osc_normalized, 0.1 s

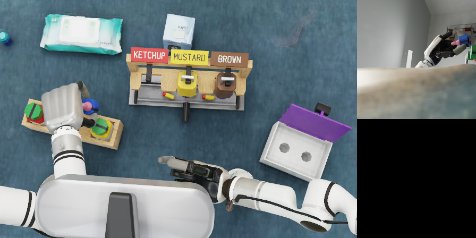R 283 49 206, 50 76 42, 14 40 -90, 41, tips -19 93 123, -34 132 145, -32 81 87, -42 81 67, -56 83 55. L 404 233 146, 20 -39 -90, 92 38 4, 34, tips -3 93 122, 13 128 146, 18 80 84, 35 78 77, 50 82 63. Camera 205 21 1124, 18 1 -98, 5 -100 0

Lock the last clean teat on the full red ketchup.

[0.000, 0.000, 0.000, 0.000, 0.000, 0.000, 0.08, 0.000, 0.000, 0.000, 0.000, 0.000, 0.000, 0.000, 0.000, 0.000, 0.000, 0.000, 0.000, 0.000, 0.000, 0.000, -0.025, 0.057, -0.010, 0.062, 0.051, 0.048, 1.00, 0.000, 0.000, 0.000, 0.000, 0.000, 0.000, 0.000, 0.000, 0.000, 0.000, 0.000, 0.000, 0.000, 0.000, 0.000]
